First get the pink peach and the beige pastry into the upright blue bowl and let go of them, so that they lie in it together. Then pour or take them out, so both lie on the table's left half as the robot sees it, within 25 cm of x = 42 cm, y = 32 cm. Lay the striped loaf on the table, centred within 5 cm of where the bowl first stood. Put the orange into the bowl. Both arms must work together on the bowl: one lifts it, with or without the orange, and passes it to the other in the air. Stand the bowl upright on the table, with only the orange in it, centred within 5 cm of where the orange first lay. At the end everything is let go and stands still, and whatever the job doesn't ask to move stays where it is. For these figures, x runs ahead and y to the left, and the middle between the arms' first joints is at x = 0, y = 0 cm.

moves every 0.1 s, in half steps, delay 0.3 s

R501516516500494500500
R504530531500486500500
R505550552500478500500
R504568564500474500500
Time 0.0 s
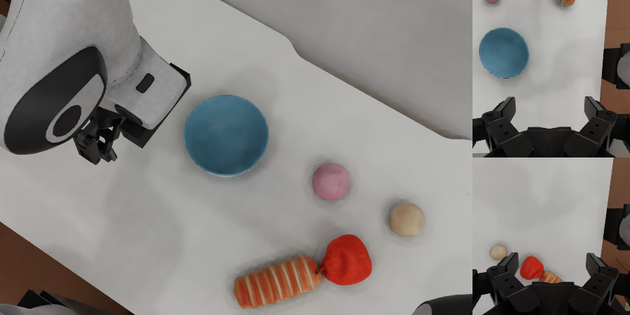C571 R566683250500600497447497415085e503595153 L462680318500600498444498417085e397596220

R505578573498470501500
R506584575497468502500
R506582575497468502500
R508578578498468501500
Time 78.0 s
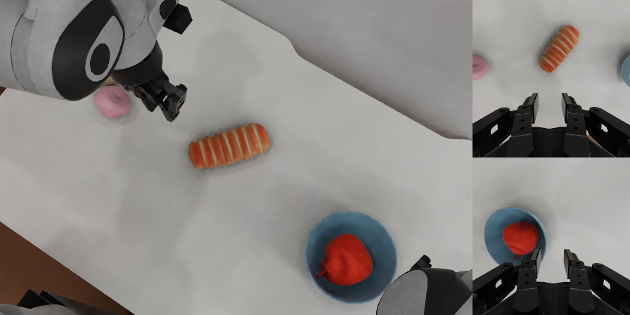C571 R562714267485598515565521427031e521588173 L469698333518598488581479446030e410588243

done
